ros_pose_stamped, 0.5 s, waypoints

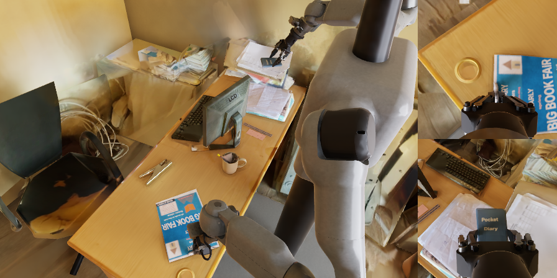R 382 -640 237, 46 19 -87, 57 -81 14, 66. L 275 346 18, 25 12 -96, 74 -66 11, 9. Camera 34 668 1024, 34 -60 -72, -87 -49 0
right_pose: {position: {x: 0.3822, y: -0.6401, z: 0.2368}, orientation: {x: -0.915, y: -0.310, z: -0.259, w: 0.014}}
right_gripper: {position: 0.0662}
left_pose: {position: {x: 0.2746, y: 0.3464, z: 0.0176}, orientation: {x: -0.900, y: -0.412, z: -0.142, w: 0.001}}
left_gripper: {position: 0.0089}

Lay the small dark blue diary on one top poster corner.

right_pose: {position: {x: 0.3251, y: -0.5183, z: 0.2361}, orientation: {x: -0.874, y: -0.382, z: -0.283, w: 0.101}}
right_gripper: {position: 0.0598}
left_pose: {position: {x: 0.3238, y: 0.3525, z: 0.0165}, orientation: {x: -0.981, y: -0.134, z: -0.137, w: -0.037}}
left_gripper: {position: 0.0019}
